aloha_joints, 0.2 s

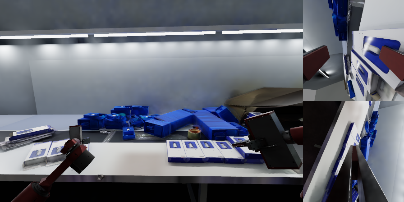R joints 165 -77 -73 -105 46 130 -100, 558 -315 176, 71 50 -50, 41 29 87, 0. L joints -137 -87 129 -93 25 88 40, 797 383 83, 88 32 -36, -34 -13 -93, 91. Torso joints 234. Base. Camera 70 0 432, 98 -1 -18, -1 -100 -1
[-2.395, -1.521, 2.250, -1.623, 0.440, 1.534, 0.693, 0.99, 2.884, -1.348, -1.274, -1.839, 0.798, 2.274, -1.752, 0.00, 0.234, 0.000, 0.000, 0.000]

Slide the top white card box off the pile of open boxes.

[-2.390, -1.523, 2.255, -1.637, 0.444, 1.547, 0.694, 1.00, 2.884, -1.348, -1.274, -1.839, 0.798, 2.274, -1.752, 0.00, 0.234, 0.000, 0.000, 0.000]
